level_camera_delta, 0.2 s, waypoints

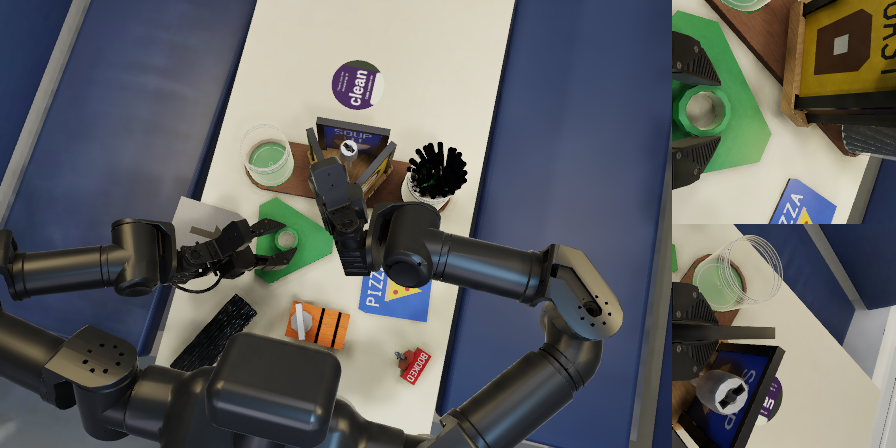R -28 1067 293, -24 71 66, 94 0 34, 14. L -117 1224 181, 63 71 32, 45 0 -89, 50. Camera 1259, -1 98 17, 100 1 0

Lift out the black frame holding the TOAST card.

R500496499500500500486 L500501500500500500480
